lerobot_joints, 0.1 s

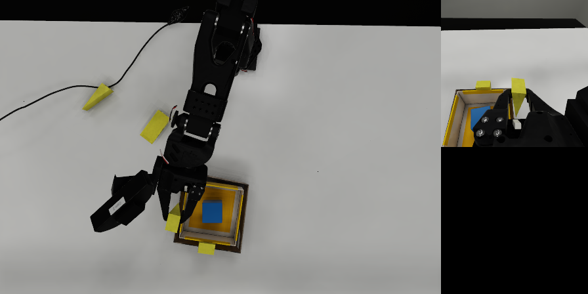R joints 11 -18 31 15 100, 285 -52 138, 86 -17 -48, -13 -99 11, 16. Camera 184 -2 738, -2 0 -100, -11 99 1
{"j1.pos": 11.3, "j2.pos": -17.8, "j3.pos": 31.2, "j4.pos": 15.5, "j5.pos": 100.2, "grip.pos": 14}

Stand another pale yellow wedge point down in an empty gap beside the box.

{"j1.pos": 11.4, "j2.pos": -18.0, "j3.pos": 31.7, "j4.pos": 15.4, "j5.pos": 99.8, "grip.pos": 0}
